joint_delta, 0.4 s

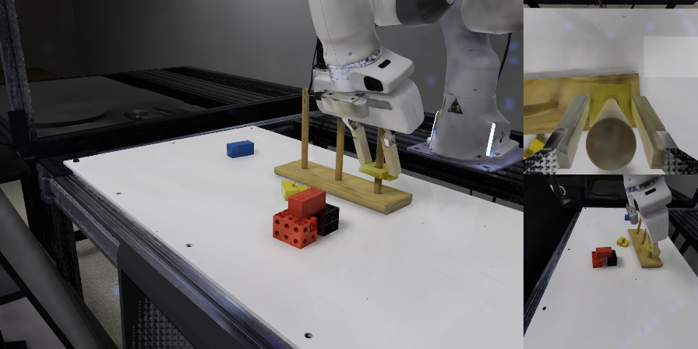R joints -20 13 28 -133 -2 121 -125, 396 68 75, -41 0 -91, 0 100 0, 49. Camera 1068 589 352, -58 -74 -34, -79 62 0

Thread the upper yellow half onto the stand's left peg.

R509543492511484523516458
